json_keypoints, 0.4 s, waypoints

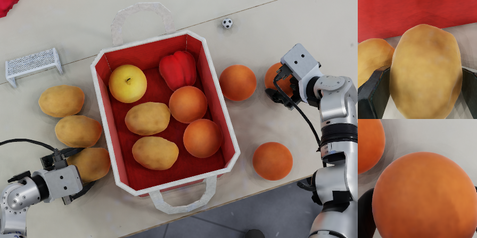R 399 -259 24, 57 37 -73, 52 -85 -2, 74. L 299 176 30, 35 -74 -57, -91 -12 -40, 64. Camera 74 33 927, 30 -6 -95, -21 -98 0
{"right": {"points": [330.5, -303.2, 112.2, 374.4, -218.9, 25.3, 423.5, -298.6, 23.1]}, "left": {"points": [257.2, 265.2, 98.5, 261.0, 171.2, 13.0, 337.2, 181.3, 46.4]}}

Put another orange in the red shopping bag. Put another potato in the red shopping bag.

{"right": {"points": [326.8, -296.5, 147.3, 379.8, -228.8, 59.5, 408.2, -272.9, 58.4]}, "left": {"points": [262.8, 269.4, 127.7, 283.1, 178.0, 49.6, 322.7, 182.4, 66.7]}}
